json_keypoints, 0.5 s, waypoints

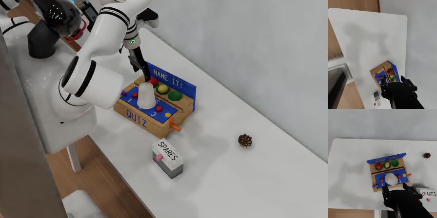R 340 53 222, 21 -1 -98, -4 -100 0, 62. L 345 268 272, 35 -36 -87, 89 -17 43, 62. Camera -260 -773 1032, 46 55 -70, 76 -65 0
{"right": {"points": [315.1, 54.2, 339.0, 342.0, 94.1, 221.6, 338.7, 12.1, 221.7]}, "left": {"points": [303.6, 311.1, 376.0, 381.5, 260.9, 289.5, 308.7, 275.0, 254.6]}}

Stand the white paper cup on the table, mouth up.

{"right": {"points": [314.9, 52.9, 337.6, 341.6, 92.2, 220.0, 338.2, 10.3, 220.4]}, "left": {"points": [325.8, 285.9, 395.2, 390.8, 234.1, 299.4, 312.0, 240.9, 277.4]}}
